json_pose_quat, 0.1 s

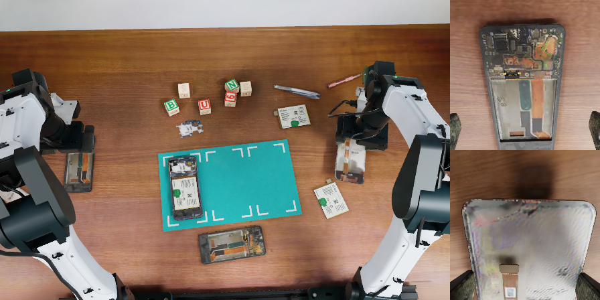R 370 -301 43, -5 1 -100, -24 -97 0, 72. L 368 394 57, -1 0 -100, 1 -100 0, 91. Camera 37 46 907, 35 -3 -94, -3 -100 1
{"right": {"position": [0.370, -0.301, 0.043], "rotation": [0.002, -0.993, 0.118, 0.025], "gripper": 0.072}, "left": {"position": [0.368, 0.394, 0.057], "rotation": [0.002, 1.000, 0.007, -0.003], "gripper": 0.091}}

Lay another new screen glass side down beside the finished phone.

{"right": {"position": [0.368, -0.268, 0.060], "rotation": [0.004, -0.994, 0.112, 0.000], "gripper": 0.061}}
